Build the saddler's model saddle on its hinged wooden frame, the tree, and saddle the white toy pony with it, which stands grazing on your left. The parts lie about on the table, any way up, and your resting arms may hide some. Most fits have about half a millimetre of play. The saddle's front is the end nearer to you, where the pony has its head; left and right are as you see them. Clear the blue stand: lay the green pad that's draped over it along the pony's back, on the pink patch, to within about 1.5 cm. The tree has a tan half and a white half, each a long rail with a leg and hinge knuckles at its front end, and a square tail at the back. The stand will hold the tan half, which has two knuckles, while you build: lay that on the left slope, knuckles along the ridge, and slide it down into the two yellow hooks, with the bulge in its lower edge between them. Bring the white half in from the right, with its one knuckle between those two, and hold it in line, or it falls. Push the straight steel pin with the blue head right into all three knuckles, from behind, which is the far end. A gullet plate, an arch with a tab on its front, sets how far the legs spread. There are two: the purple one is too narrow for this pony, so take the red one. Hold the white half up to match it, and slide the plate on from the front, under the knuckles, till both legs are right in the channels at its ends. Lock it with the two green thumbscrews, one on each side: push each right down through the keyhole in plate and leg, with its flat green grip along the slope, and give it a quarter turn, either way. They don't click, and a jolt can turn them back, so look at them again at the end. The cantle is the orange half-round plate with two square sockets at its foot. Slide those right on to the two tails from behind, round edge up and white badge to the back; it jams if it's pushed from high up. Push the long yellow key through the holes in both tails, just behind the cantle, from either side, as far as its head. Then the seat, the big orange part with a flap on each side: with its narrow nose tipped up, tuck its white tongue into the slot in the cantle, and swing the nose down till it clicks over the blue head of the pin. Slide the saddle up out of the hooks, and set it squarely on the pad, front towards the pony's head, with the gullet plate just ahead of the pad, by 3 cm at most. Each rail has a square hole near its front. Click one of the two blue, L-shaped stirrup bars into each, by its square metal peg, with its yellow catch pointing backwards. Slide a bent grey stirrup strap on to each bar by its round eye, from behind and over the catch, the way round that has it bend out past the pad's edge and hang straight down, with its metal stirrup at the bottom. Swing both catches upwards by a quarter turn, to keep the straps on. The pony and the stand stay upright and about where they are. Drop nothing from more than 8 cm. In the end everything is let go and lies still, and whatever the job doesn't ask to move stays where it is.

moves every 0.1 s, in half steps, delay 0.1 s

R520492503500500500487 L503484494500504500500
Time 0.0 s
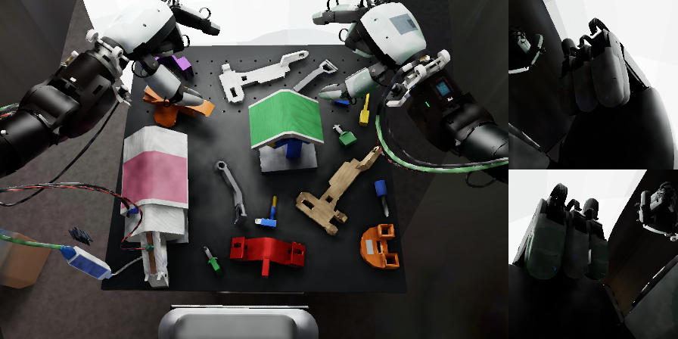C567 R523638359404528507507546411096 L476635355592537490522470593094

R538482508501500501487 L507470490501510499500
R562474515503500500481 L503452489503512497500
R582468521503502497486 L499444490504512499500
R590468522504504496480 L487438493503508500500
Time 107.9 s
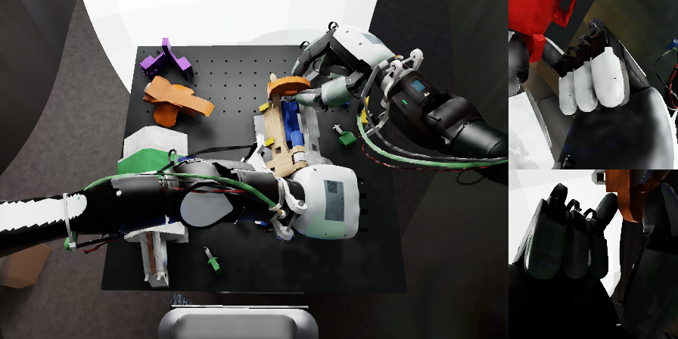C567 R513644349402521493508506401027 L516653292500593463599504509010

R493506498500498500492 L501500521
R496504498500500500481 L503500514
R497502500500500500484 L503500509
R499502499500500500495 L503500503
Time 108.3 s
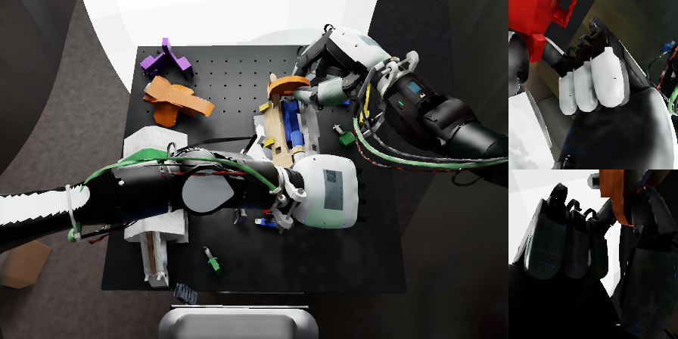C567 R511645349402520493509506401010 L515653296500593463599504510010

R500502500500500500495
R500502500500500500495
hold
hold
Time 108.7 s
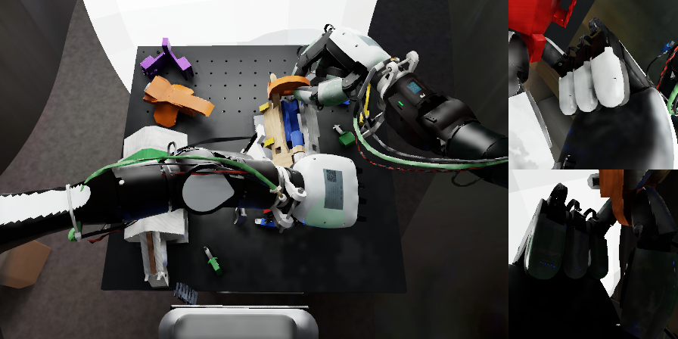C567 R511645349402520493509506401010 L516653296500593463599504510010

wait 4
L500500506
L500500508501502501495
L500500511
L501498513501504501495
L501498510
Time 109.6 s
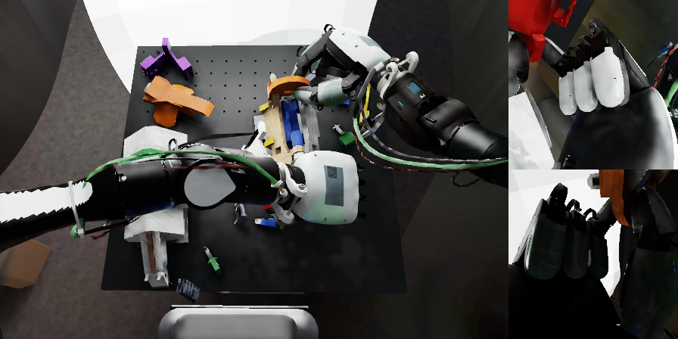C567 R511645349402520493509507401010 L516653297499593464600504509010

L501498507
L500500506
L498500504
L498500504
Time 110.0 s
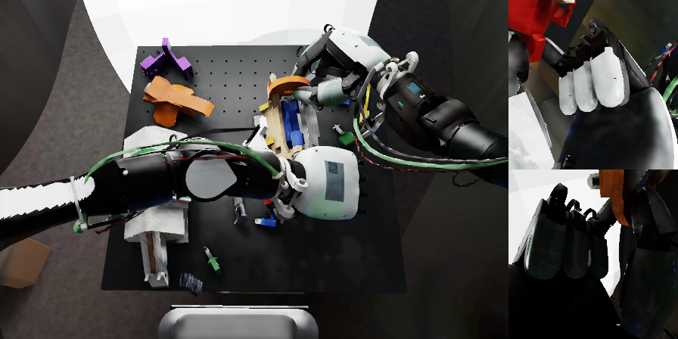C567 R511645349402520493509507401010 L516653299499593464600504508010

L497500506
L500500506
L501500507
L501498507
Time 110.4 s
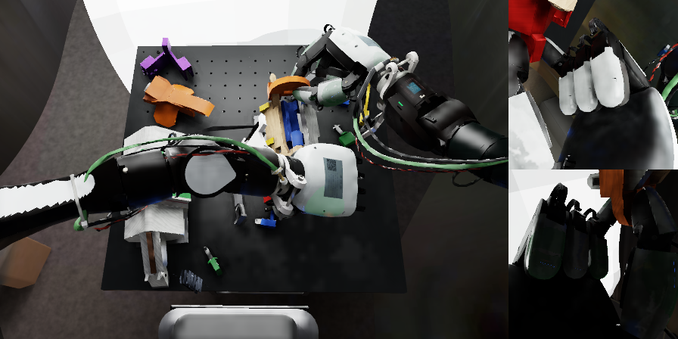C567 R511645349402520493509507401010 L516653300499593464600505508010

L500498506
L500498506
L500500506
L498500507
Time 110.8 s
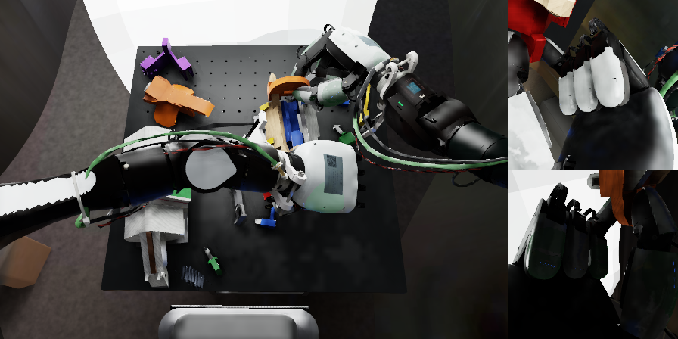C567 R511645349402520493509507401010 L516653301499593464600505508010

L498498507
L500498506
L498500504
hold
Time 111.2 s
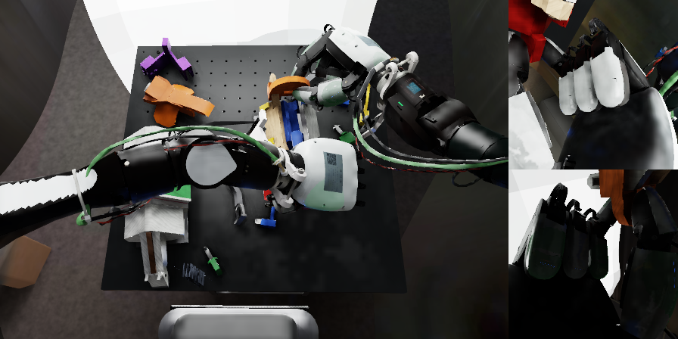C567 R511645349402520493509507401010 L516653301499593463600505508010

hold
L498500504
hold
hold
L499500501
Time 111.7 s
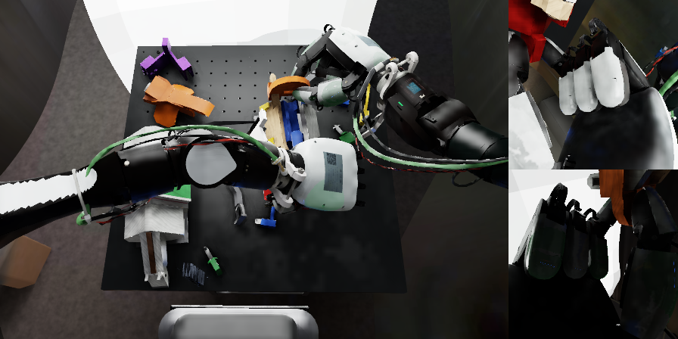C567 R511645349402520493509507401010 L516653301499593463600505508010

L496502501503498500495
L498500504
L501498507
L500500508
L498502510
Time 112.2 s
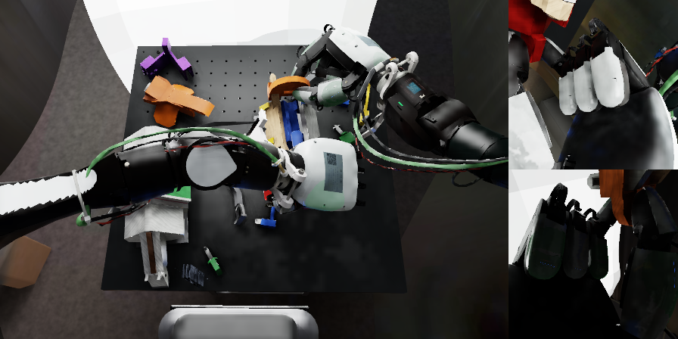C567 R511645349402520493509507401010 L516653301499593463600504508010

L498500513
L498498516
L497498517
L498498518
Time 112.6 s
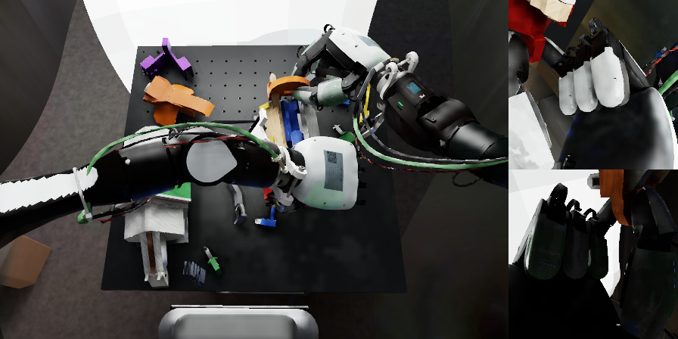C567 R511645349402520493509507401010 L516653301499592462600504508010

L497500520
L495504521
L495500524
L495498524
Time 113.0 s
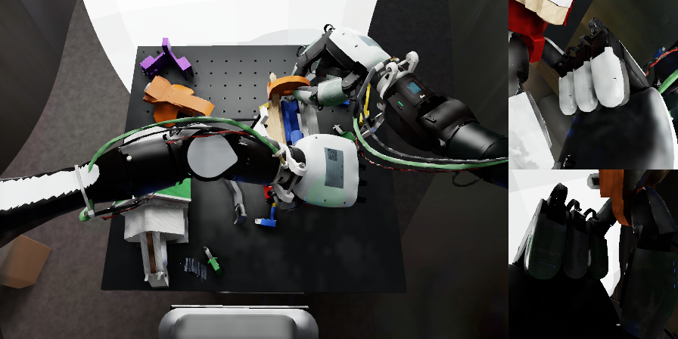C567 R511645349402520493509507401010 L516653302499592461600504507010

L495498524506498500495
L494498525507498499495
L492500524506498500495
L492500524506498500495
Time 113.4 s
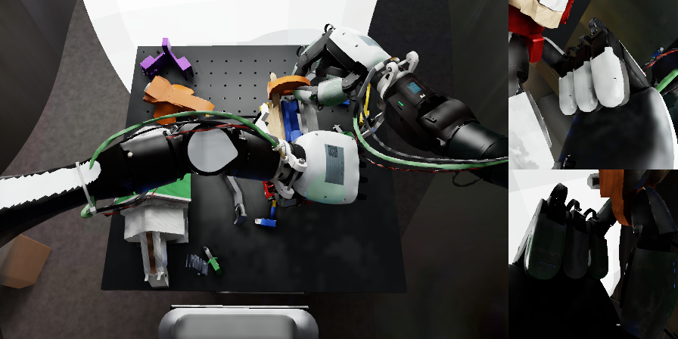C567 R511645349402520493508507401010 L517652303500592461600503507010

L492500521507498502495
L492502521507498502495
L492502521507498502495
L492502521507496502495
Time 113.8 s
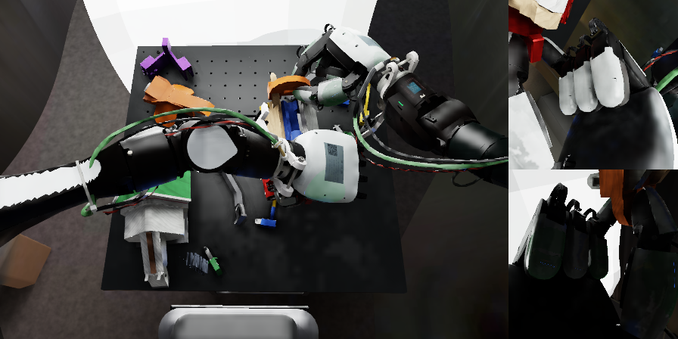C567 R511645349402520493508507401010 L517652303500592460600503506010

L492500521507496502495
L492502521507498502495
L492502521508498500495
L492502521508498500495
